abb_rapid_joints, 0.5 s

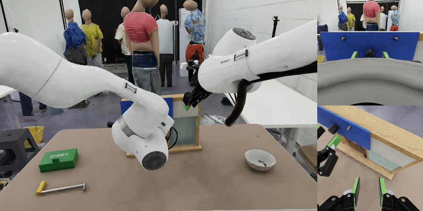R joints 25 -23 2 -139 12 153 -15, 496 -145 272, 50 35 -79, 58 -82 0, 39. L joints 1 9 -56 -130 117 106 -138, 539 28 228, 100 9 -1, 9 -100 0, 57. Camera -268 -27 581, 93 1 -37, -1 -100 -4
T_ROB_R: MoveAbsJ [25.4,-22.7,2.3,-139.2,12.2,152.5,-15.1], vmax, fine, tool0;
T_ROB_R: g_MoveTo 39.4;
T_ROB_L: MoveAbsJ [1.1,9.5,-55.8,-130.2,117.1,106.0,-137.5], vmax, fine, tool0;
T_ROB_L: g_MoveTo 56.6;

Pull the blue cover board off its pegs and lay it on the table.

T_ROB_R: g_MoveTo 40.0;
T_ROB_L: MoveAbsJ [1.3,11.1,-54.6,-128.8,118.9,106.5,-137.0], vmax, fine, tool0;
T_ROB_L: g_MoveTo 56.1;
